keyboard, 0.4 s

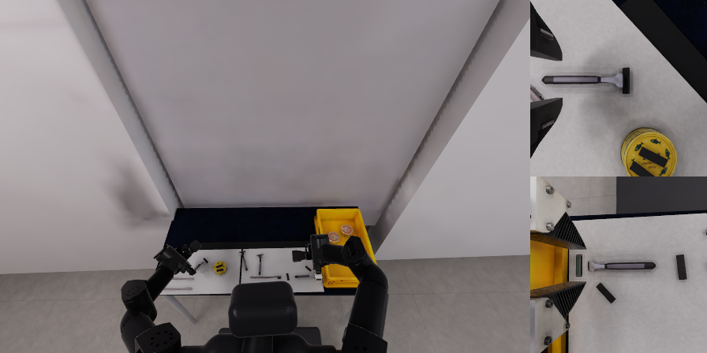R 235 1350 524, 9 100 0, 0 0 100, 49. L -466 1342 562, 7 97 23, 72 11 -68, 43. Camera 1398, -3 73 69, 100 4 0

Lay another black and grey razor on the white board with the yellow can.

L> d2 f30 w7 x43
